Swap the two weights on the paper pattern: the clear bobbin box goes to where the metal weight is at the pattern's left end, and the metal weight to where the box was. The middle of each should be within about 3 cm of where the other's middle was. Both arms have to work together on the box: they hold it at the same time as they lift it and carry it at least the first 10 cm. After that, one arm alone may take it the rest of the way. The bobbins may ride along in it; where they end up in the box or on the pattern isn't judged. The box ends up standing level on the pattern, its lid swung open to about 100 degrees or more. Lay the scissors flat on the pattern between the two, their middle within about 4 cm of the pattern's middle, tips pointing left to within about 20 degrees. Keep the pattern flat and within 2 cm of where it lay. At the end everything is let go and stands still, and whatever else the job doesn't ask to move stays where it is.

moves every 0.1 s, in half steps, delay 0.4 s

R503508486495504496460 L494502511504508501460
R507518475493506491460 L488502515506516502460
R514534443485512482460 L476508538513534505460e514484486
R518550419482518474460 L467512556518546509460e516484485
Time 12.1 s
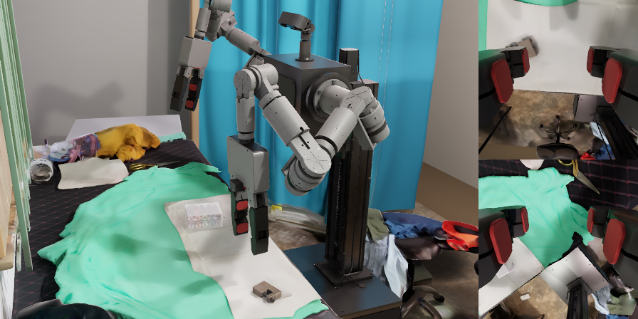C520 R442642785476596487539522589106e471573856 L506685579503600499465502593106e545621556

R522560402478522471496 L460514571521556512496
R524564392475526468472e483524494 L457514574522562514473
R525568388477526469500e483524490 L454516575522564516500
R526568386479526469500 L453516579522564521500
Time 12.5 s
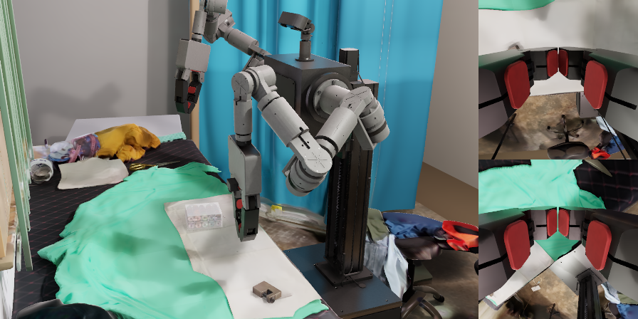C520 R445647773486597478550526583030e469576855 L502687589501600508488492599030e546621556

R528568387483526471500 L453516579521562524500
R528568387485526471499 L453518577520562526500
R528568387486524474499 L453518579520560528500
R527566389487524476499 L454516575519558530500
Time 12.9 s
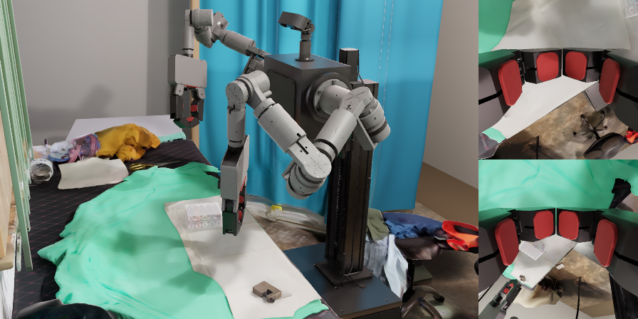C520 R449658751501593464568526568002e464581853 L494690603497597523531479593001e546625557

R525566388488526479499 L452514574518558534500
R528570387490526480499e470522442 L452514576518556538500
R528570387492524480499e469520432 L455516571517550536500
R528568387493524483499 L461516562516544533500
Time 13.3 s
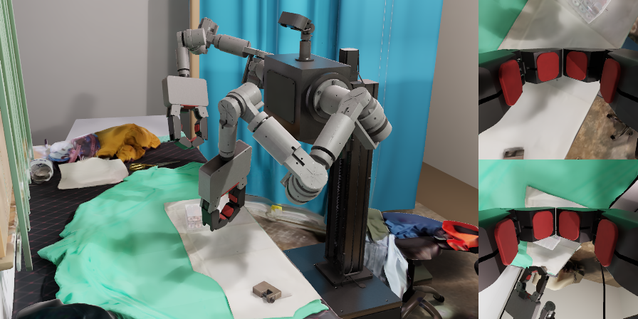C520 R454673723511586450586516548001e457589844 L483694623493590543577478559001e544634562

R527562395495522485499 L473512541510530525500
R525556407496520488499 L482510521505518517500
R519542435498516493499 L489506507502508507500
R514528460499508496499 L494502498
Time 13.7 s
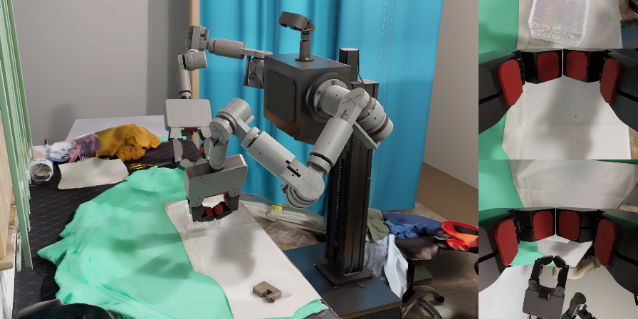C520 R459687698513580442596505529001e451595831 L474697639490581558597496523001e544641566

R505514485 L498500493
R502508501 L498500493
R501506504 L496500492
R502504505 L496500492
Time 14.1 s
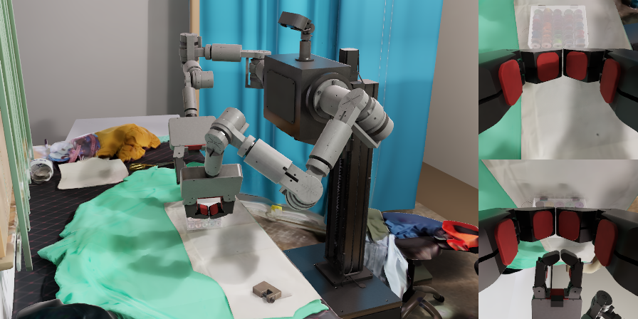C520 R464695682512578438598499518001e447600819 L472698643489578561599502514001e544643568

R502504505 L498500495
R501504504
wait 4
R501512498 L501512503
R501524496 L501524504
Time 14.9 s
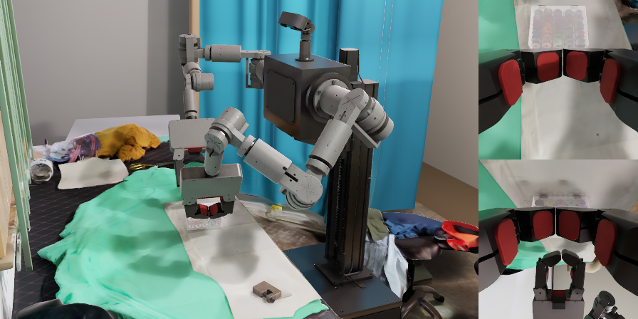C520 R464696681512578438598499518001e447601818 L472697643489578561599502515001e544644569

R503540492 L501538509
R502548488 L500548513
R504544489 L499544515
R503538486 L497538514
R502526488 L499526510
R503518492 L500518506
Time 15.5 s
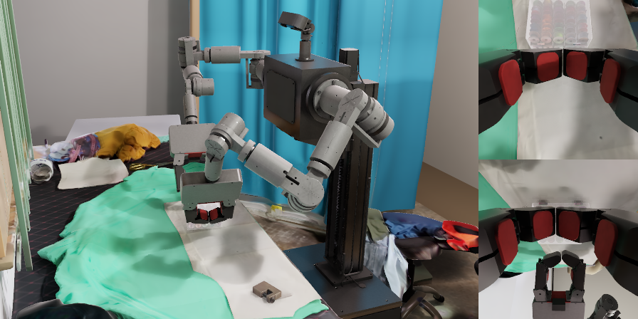C520 R463702681512578439598499518001e447604817 L472703643489579561599502515001e545646569

R501508496 L499508504
hold
hold
hold
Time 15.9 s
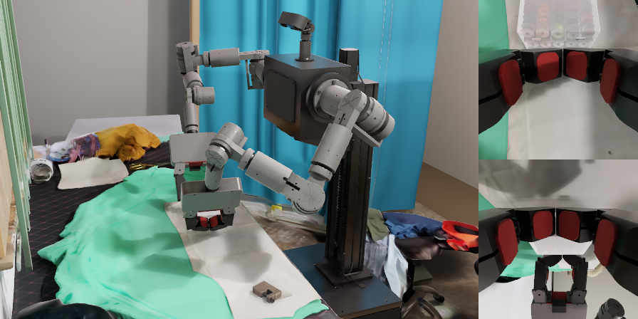C520 R464709678512578439598499518001e447609814 L471710646489579561599502515001e546650571

R502500494 L498500506
R503500486 L497500514
R503498484 L497500516
R505498485 L497500514
R504498489 L498498512
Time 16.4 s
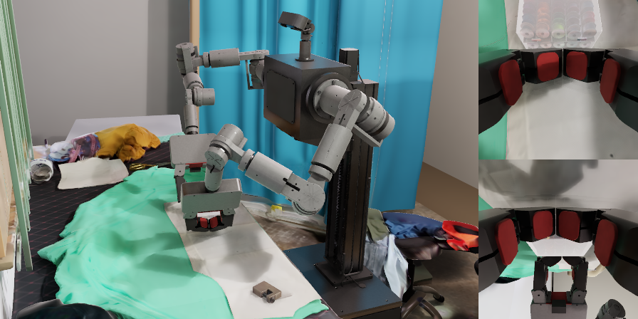C520 R464710678512578439598499518001e447609813 L471711647489579561599502515001e546650571

R503498491 L497496509
R502498494 L497496508
R501498496 L500498506
L501496504
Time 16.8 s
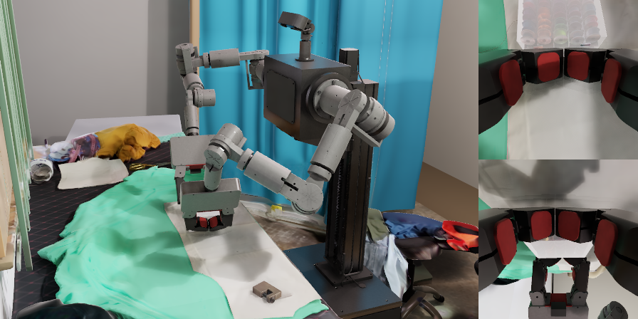C520 R465711677512579440598499518001e446609811 L470712648489579560599503515001e545650572

L501496504
L501498504
L501496504
L498496506
L498496506
L501498504
L501496504
R502496494 L497494508
R503494491 L496492511
R503482492 L499482510
R502470494 L499470508
R501464496 L500466506
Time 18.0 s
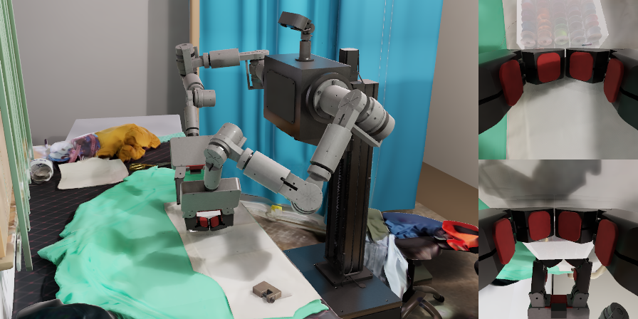C520 R465711676511579440598499518001e446609810 L471712648489580559599502514000e545650573

R501462496 L500464506
R502476494 L500476506
R502490494 L500490506
R502496494 L500494506
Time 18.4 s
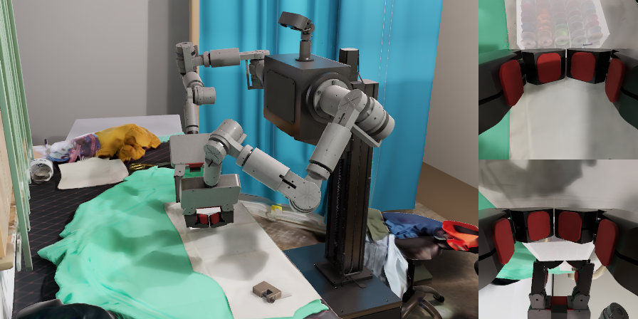C520 R464708676511580441598499517001e446607809 L470708649489580559599502515000e544649573

R502494494 L500496506
R502494494 L500496506
R501496496 L500496506
R501496496 L500496506
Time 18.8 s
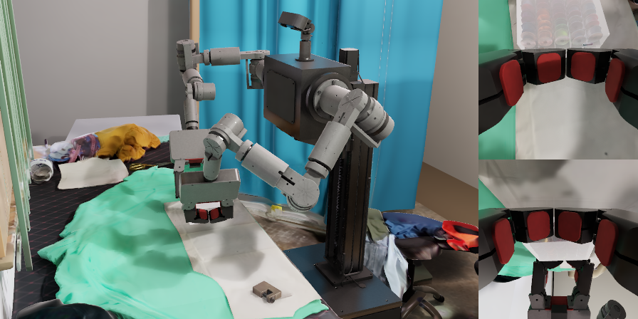C520 R464705676511580440598499517001e446605810 L470705649489580559599502515000e543647572

R502496494 L500496506
R502496494 L500496506
R502496494 L500496506
R501496496 L500496506
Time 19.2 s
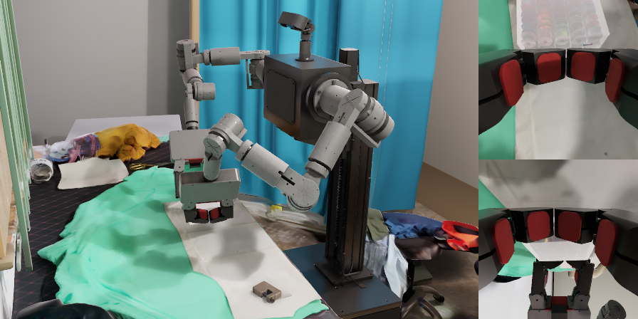C520 R464705676511580441599499517001e446605810 L470705649489580559599502515000e543647572

R503494497 L500494506
R507494486 L507496498502498501500
R513496477498498499500 L513496488
R524496457496496499500 L524496468501496498500
R532496441494494498500 L534496453501494498500
R541496426494492500500 L544498437502492501500
R547494417494492500500 L549498428502492501500
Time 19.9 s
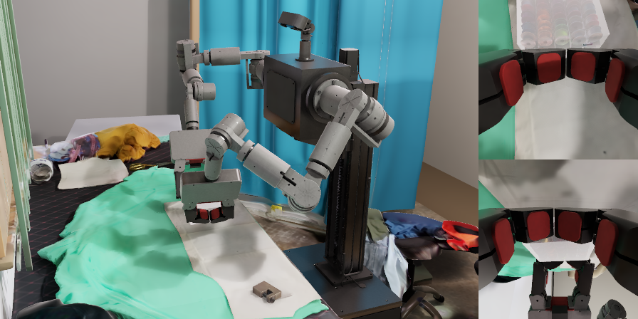C520 R465705675511580441598499517001e446606808 L471705648489580559599503515000e544648571

R550494414494492498500 L552500425501492498500
R551496416494492498500 L552500425501492498500
R549496418494492498500 L550498426502492501500
R549496418494492498500 L550498426502492501500
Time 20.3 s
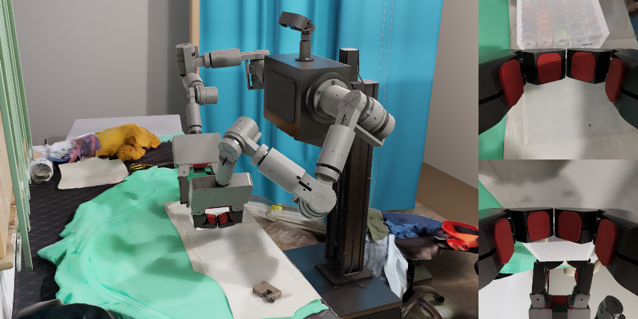C520 R472705661514578439597500522001e448609796 L480704634485580559598503520000e556649564

R547496417494494498500 L552498427501492498500
R552496414492492497500 L552498425501492498500
R550500420495492496500e540532436 L548502430500494500500
R546502425495494496500 L547506434502494501500
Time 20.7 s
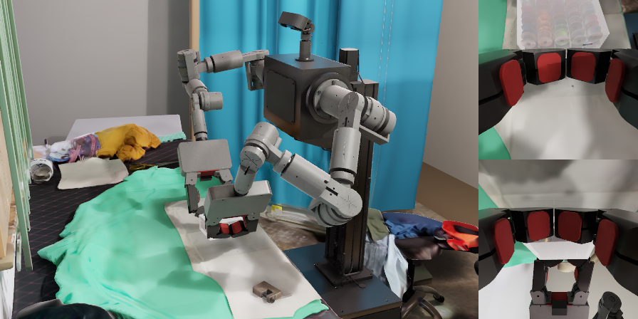C520 R480705646518576437596500527001e452613783 L489704620482580558597503525000e569648557

R538512441494496498500 L538514448
R531518454 L529522461501496498500
R521522471 L516524478
R514522486 L508522488
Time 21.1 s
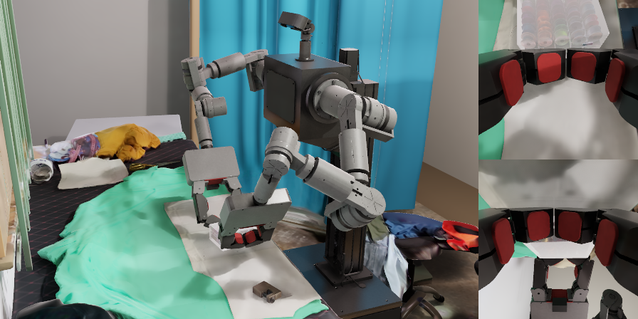C520 R490706627523573435594500533001e460618769 L500705602479579557595503531000e582647553

R506514496 L504514495
R502506501e504520501 L501508496
R497502509e495518513 L504504489
R493500519 L507500481
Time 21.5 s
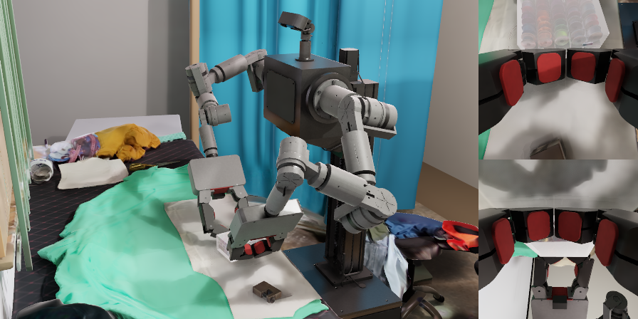C520 R494710621523572434594500534001e465623763 L505710596479580557595502532000e588647553

R496492511480500491500 L504496489
R497486501461500484500 L501494496
R501482496455502484500 L499496502
R499484496455504482500 L499498504
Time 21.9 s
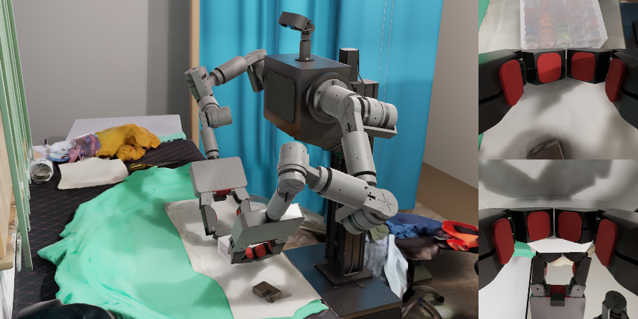C520 R495710622524571434594500534001e465627765 L505710595478579558595502532000e589648554

R503482492455502482500
R503484491460502481500
R502490494472502488500
R503496499488502492500
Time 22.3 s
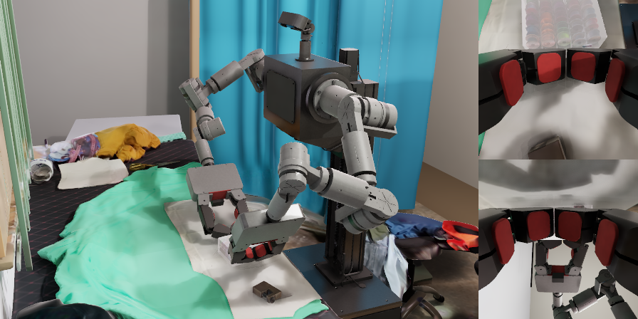C520 R494708622530548418594500534001e463642780 L505710595478579558595503532000e589648554

R504500501
hold
hold
hold
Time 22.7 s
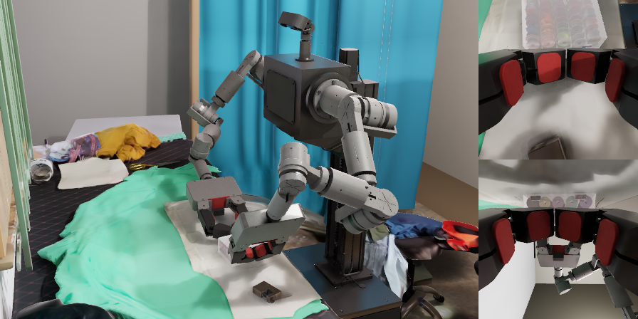C520 R495706621532525409594499533001e474660787 L505710595478579558595503532000e589648554

hold
R501500498
R501500496
R501500496
R502500494
R502500494
R502500494
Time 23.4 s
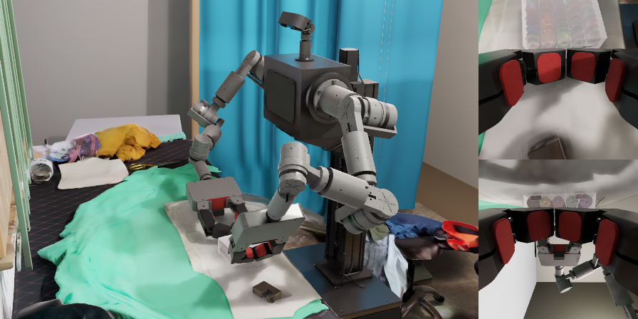C520 R495705620533524409594499533001e474661787 L505710595478579558595503532000e589648554

R501500496
R501500496
R502500494
R502500494
